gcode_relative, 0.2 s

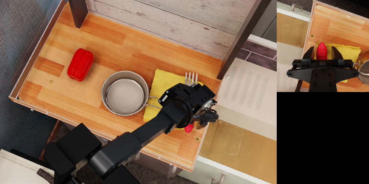R 283 -114 35, 0 0 -100, -32 95 0, 36. Camera 78 -91 765, 29 13 -95, 40 -92 0

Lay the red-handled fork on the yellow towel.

G91 G1 X-3.8 Y2.2 Z23.8 A-0.1 B0.4 C0.2 S44.6
